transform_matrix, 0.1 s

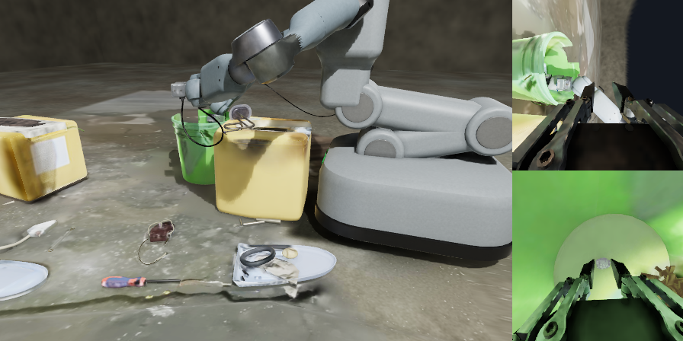R 594 -126 68, 9 25 -96, 99 7 11, 31. L 551 45 462, 50 -86 -9, 4 -7 100, 30. Camera -60 1206 633, 28 -88 -38, -95 -30 0
right matrix: -0.098 0.991 0.088 0.594 0.965 0.073 0.252 -0.126 0.243 0.110 -0.964 0.068; gripper: 0.031
left matrix: 0.868 0.043 0.496 0.551 0.497 -0.075 -0.864 0.045 -0.001 0.996 -0.086 0.462; gripper: 0.030

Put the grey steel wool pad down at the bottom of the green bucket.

right matrix: -0.098 0.991 0.089 0.593 0.965 0.073 0.252 -0.130 0.243 0.110 -0.964 0.100; gripper: 0.036
left matrix: 0.867 0.043 0.496 0.551 0.498 -0.075 -0.864 0.045 0.000 0.996 -0.086 0.462; gripper: 0.031
